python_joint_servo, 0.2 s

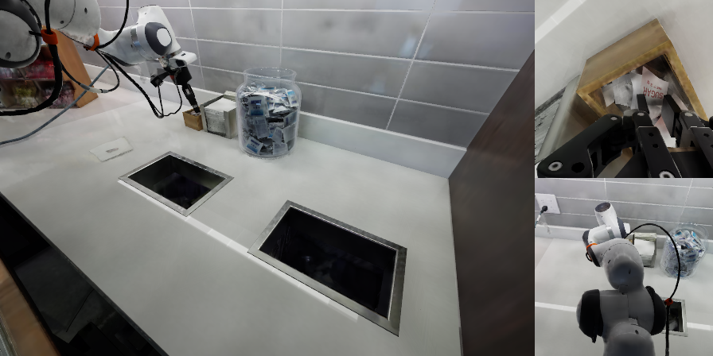R joints 6 57 17 -56 -30 120 61, 811 171 72, 21 -15 -97, 56 83 0, 21. Camera 227 -578 403, 66 43 -61, 56 -83 2
arm.servo_j([0.100, 0.994, 0.291, -0.974, -0.525, 2.097, 1.061])
arm.gripper.move(0.021)

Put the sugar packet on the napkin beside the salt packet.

arm.servo_j([0.102, 0.983, 0.294, -0.957, -0.519, 2.066, 1.052])
arm.gripper.move(0.000)
